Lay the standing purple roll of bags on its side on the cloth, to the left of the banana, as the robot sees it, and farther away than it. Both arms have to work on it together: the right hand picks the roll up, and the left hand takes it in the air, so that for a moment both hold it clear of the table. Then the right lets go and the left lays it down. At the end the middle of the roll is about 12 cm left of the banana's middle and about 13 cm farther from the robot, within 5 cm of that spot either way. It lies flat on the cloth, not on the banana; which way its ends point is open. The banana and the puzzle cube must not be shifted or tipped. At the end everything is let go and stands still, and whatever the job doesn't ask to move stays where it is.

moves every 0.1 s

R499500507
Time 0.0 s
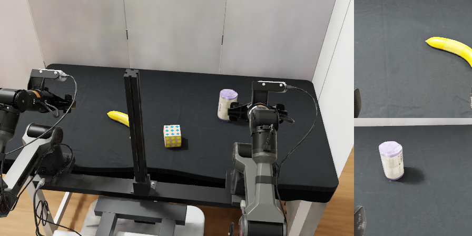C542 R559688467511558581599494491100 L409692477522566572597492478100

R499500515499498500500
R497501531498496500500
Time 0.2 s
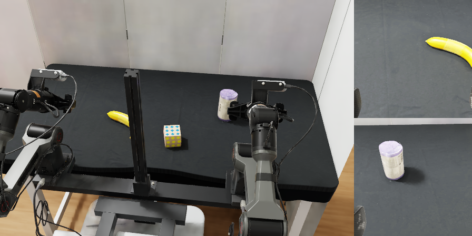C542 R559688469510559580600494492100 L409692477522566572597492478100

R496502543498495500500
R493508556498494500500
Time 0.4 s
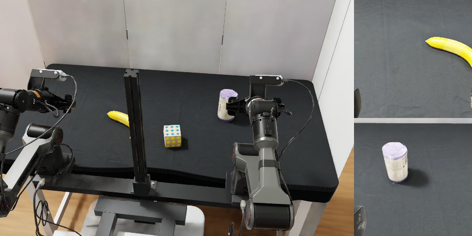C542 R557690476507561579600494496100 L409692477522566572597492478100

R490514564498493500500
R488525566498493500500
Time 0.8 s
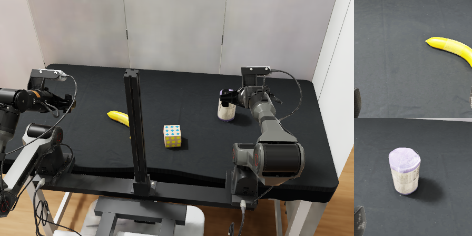C542 R554698494502566575600494503100 L409692477522566572597492478100

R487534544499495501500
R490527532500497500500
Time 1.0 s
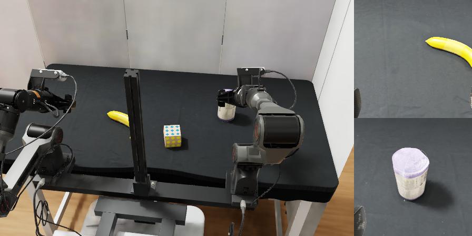C542 R551706502498568574600496507100 L409692477522566572597492478100

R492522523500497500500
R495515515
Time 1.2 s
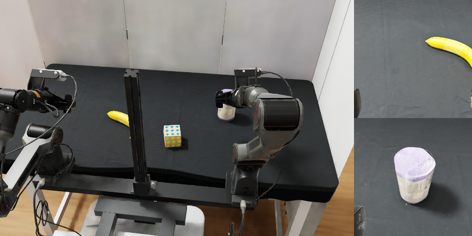C542 R550710505497568573600496508100 L409692477522566572597492478100

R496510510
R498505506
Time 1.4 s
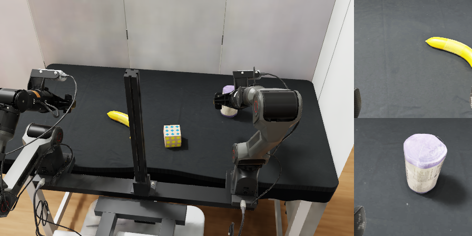C542 R550712507497569572600496508100 L409692477522566572597492478100

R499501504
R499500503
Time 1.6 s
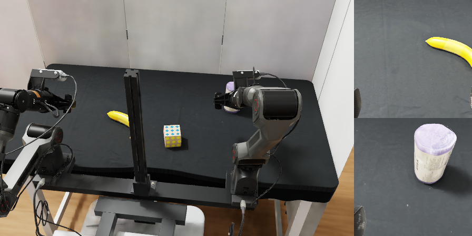C542 R550712507497569572600496508100 L409692477522566572597492478100

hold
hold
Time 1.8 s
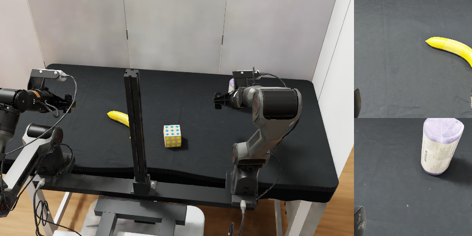C542 R550712507497569573600496509100 L409692477522566572597492478100

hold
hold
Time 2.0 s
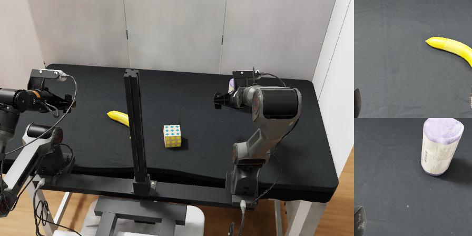C542 R550712507496569573600496509100 L409692477522566572597492478100

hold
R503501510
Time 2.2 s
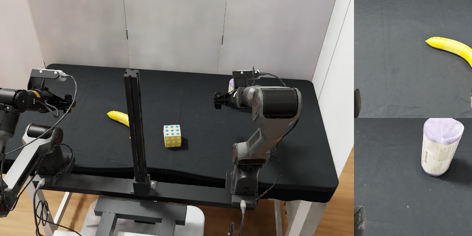C542 R550712508496569573600496509100 L409692477522566572597492478100

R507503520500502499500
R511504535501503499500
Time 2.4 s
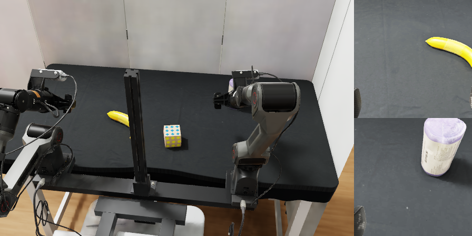C542 R550714510497570572600495509100 L409692477522566572597492478100

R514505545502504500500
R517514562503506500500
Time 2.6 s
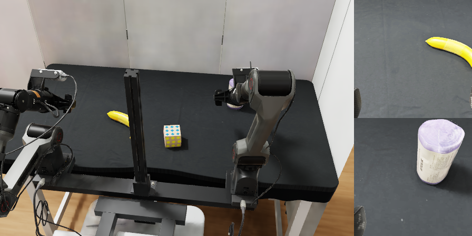C542 R551716515498570571600495507100 L409692477522566572597492478100

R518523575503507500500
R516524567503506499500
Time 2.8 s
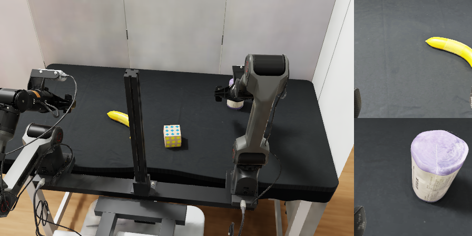C542 R554722529500570571600496504100 L409692477522566572597492478100

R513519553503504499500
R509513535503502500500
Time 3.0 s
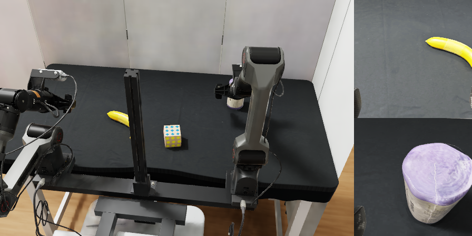C542 R555726537502570572600495502100 L409692477522566572597492478100

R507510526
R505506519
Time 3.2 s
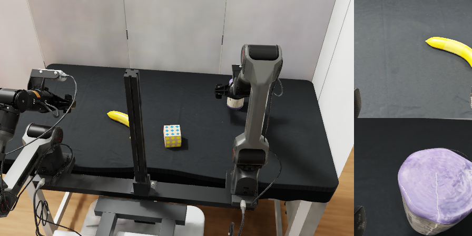C542 R555729540502569572600496502100 L409692477522566572597492478100

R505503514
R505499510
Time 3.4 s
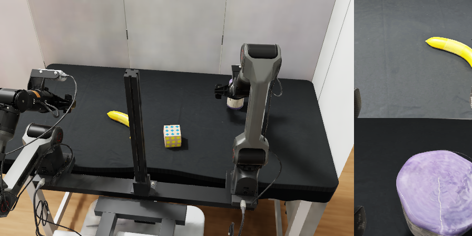C542 R555730542501569572600496502100 L409692477522566572597492478100

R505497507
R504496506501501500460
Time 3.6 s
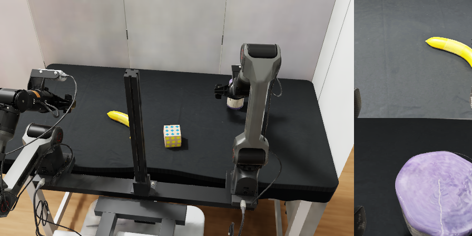C542 R555730542502569572600496502093 L409692477522566572597492478100

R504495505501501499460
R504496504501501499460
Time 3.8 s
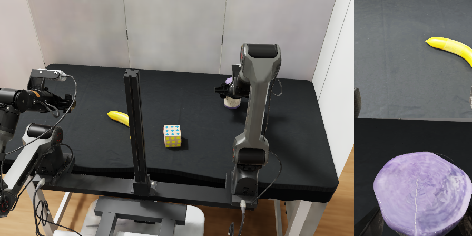C542 R556730543502569572600496502063 L409692477522566572597492478100

R504497503501501500460
R503497503501501500460
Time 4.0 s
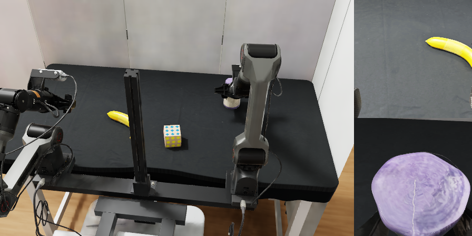C542 R556730543502569572600495502055 L409692477522566572597492478100

R503496503501501500460
R503496502501501500460
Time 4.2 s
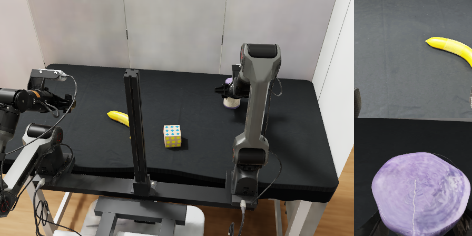C542 R556730543502569572600495502055 L409692477522566572597492478100

R502497502501501500460
R502497501
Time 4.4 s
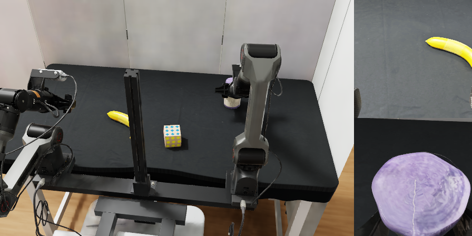C542 R556730543502569572600496501054 L409692477522566572597492478100

R501497501
R501498501
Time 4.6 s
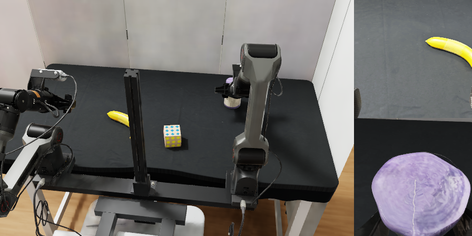C542 R556730543502569572600496501054 L409692477522566572597492478100

R500498501
R500498501
R500498501
hold
R500492501 L503498501499503501500
R500485502 L507496502497505502500
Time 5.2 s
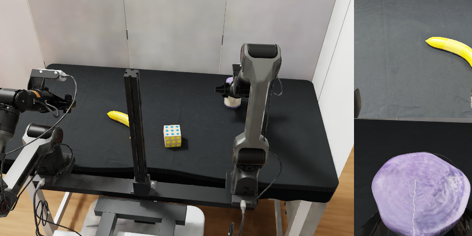C542 R557729543503569572600495501054 L409693477522566572597493477100

R498469504 L515492504495511504500
R497456506501500501490 L522488506493516504500
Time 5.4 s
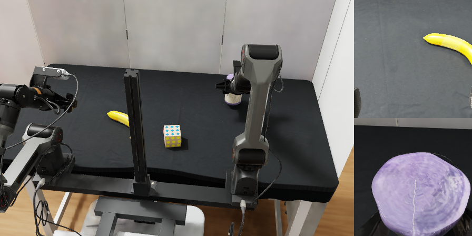C542 R557724544503569573600495500054 L411692477524569568596495472100

R485442512505500506490 L532484511491523504500
R474434517509501512490 L537482515490526504500
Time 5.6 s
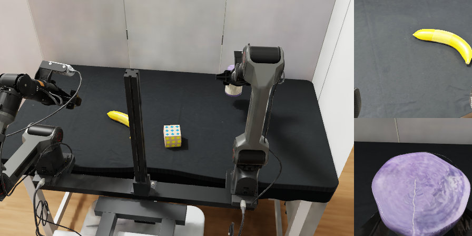C542 R556714547502566575600498499054 L415690479529574560592495461100

R454444521513500521490 L542481521491529502500
R440457524515498527490 L544480526492530500500
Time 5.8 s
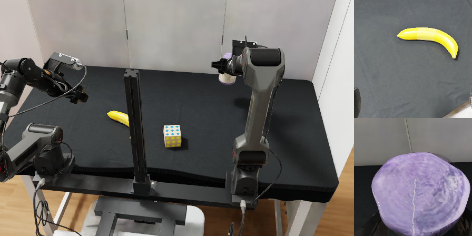C542 R551706550498562579600505498054 L420688481535578552586495450100

R428474519513494532490 L545482532492530497500
R422482515512490533490 L546483538494531495500
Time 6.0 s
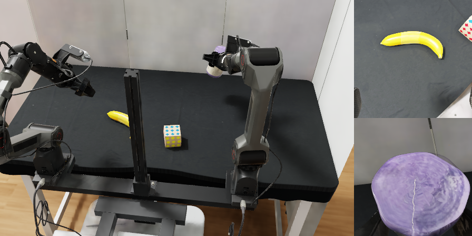C542 R539700554485552584596526501054 L429685487544581537574490434100

R420490506507487534490 L548487545496531492500
R419494498504484533490 L548490550497530490500
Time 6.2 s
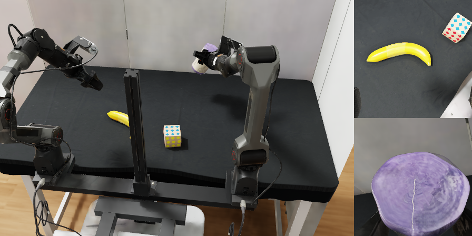C542 R527699555471545585590543508054 L436684493553581525561485422100

R420497489499482533490 L546497556499526488500
R421499482497481532490 L545502559500524486500
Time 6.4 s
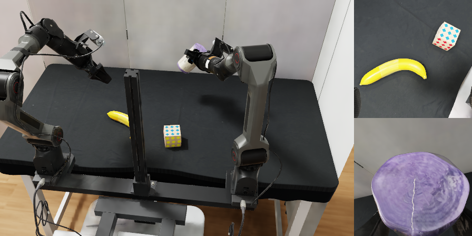C542 R514698554457538582580558515054 L444684502560578514547479414100

R425502474492480531490 L541509561501521485500
R428504468490479530490 L539515562502518484500
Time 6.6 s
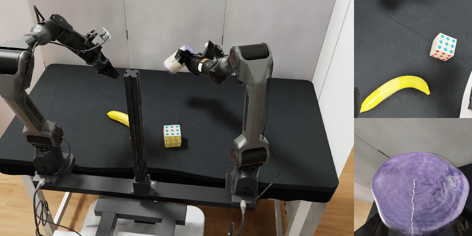C542 R506698552446533578571568519054 L449687510566575506537475411100

R438506465487480526490 L532517555503514485500
R446508464487481523490 L527518549504510487500
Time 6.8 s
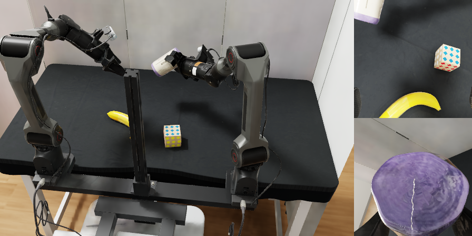C542 R493699546432527568554581522054 L456691521573569500525473407100

R459507469488485517490 L519515538504507489500
R469506474490488513490 L514512529503505491500
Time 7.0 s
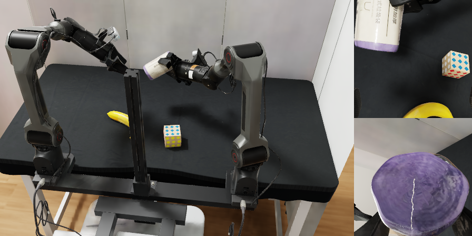C542 R487699542425524561545587521054 L459695527576565498520473406100

R479505480493491508490 L510507520502502493500
R485505484495493506490 L507503514502501495500
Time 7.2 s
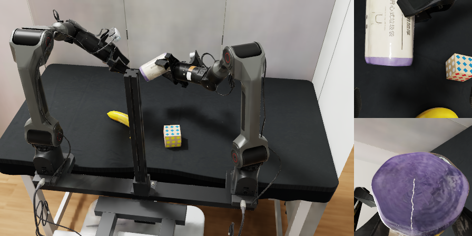C542 R485699540422523558540589520054 L460697529578563497517474405100

R490505489496495503490 L504499509501500497500
R493505491497497502490 L503498506
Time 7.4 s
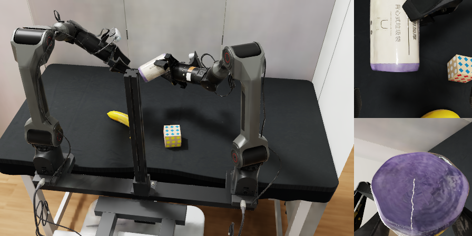C542 R484699540420522556539590519054 L460697530578562497517474405100

R494505493498498501490 L502497504
R495505494 L502497503
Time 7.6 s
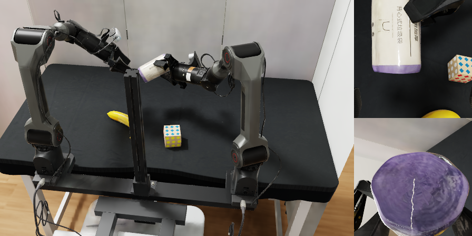C542 R483699539420522556539590519054 L460697530578562497517474405100

R495505494 L502497503
R496505494 L502497503
